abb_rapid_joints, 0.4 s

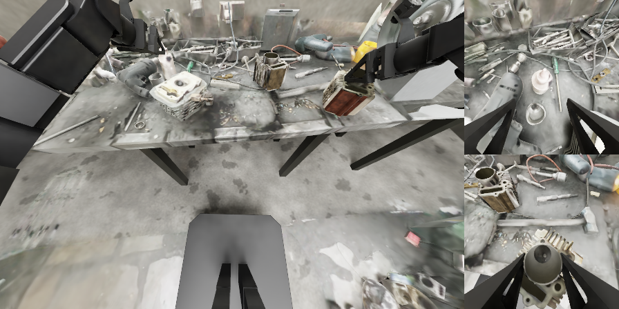R joints -69 67 64 -109 -81 -22 59, 601 -324 127, 62 19 -76, 29 -96 0, 56. L joints 65 -45 -50 83 62 18 -63, 736 311 128, 71 -11 -69, -16 -99 -1, 83. Torso joints 100. Base. Camera 215 24 333, 50 1 -87, 2 -100 1
T_ROB_R: MoveAbsJ [-69.0,67.4,63.7,-108.9,-80.9,-22.3,59.0], vmax, fine, tool0;
T_ROB_R: g_MoveTo 56.0;
T_ROB_L: MoveAbsJ [64.7,-44.9,-49.9,82.8,62.4,17.8,-63.2], vmax, fine, tool0;
T_ROB_L: g_MoveTo 83.1;
Set_torso [100.0];
Set_base [0.0,0.0,0.0];

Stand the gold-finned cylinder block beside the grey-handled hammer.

T_ROB_R: MoveAbsJ [-67.5,67.4,64.3,-108.9,-80.8,-22.3,57.3], vmax, fine, tool0;
T_ROB_R: g_MoveTo 15.3;
T_ROB_L: MoveAbsJ [65.1,-44.2,-50.3,80.3,62.4,16.0,-62.4], vmax, fine, tool0;
T_ROB_L: g_MoveTo 84.1;
